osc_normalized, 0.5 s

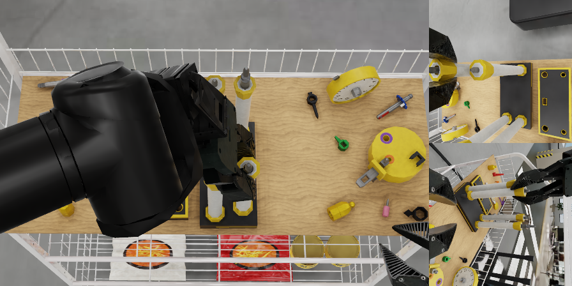R 425 -193 186, 60 72 -34, 77 -64 0, 27. L 500 -10 223, 1 -39 -92, 100 1 0, 20. Camera 238 30 1025, 35 0 -94, 1 -100 0

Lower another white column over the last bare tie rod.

[0.000, 0.000, 0.000, 0.000, 0.000, 0.000, 0.44, 0.000, 0.000, -0.079, 0.000, 0.000, 0.000, 0.65]
